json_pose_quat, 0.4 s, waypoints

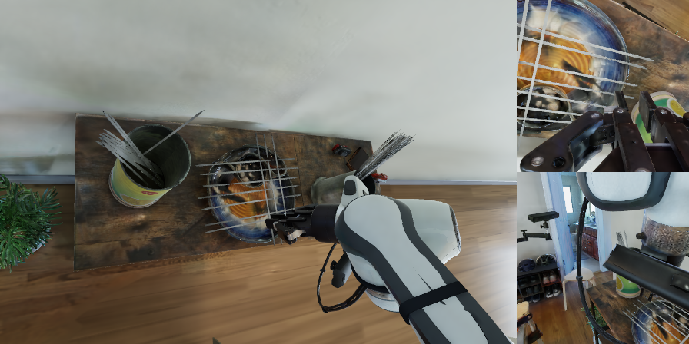R 472 -174 194, 15 31 -94, -42 88 23, 19. Camera 447 197 769, 20 -51 -84, -12 -86 49
{"arm": {"position": [0.472, -0.174, 0.194], "rotation": [0.105, -0.200, 0.964, 0.141], "gripper": 0.019}}

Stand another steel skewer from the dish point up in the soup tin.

{"arm": {"position": [0.465, -0.253, 0.093], "rotation": [0.016, -0.034, 0.999, 0.000]}}
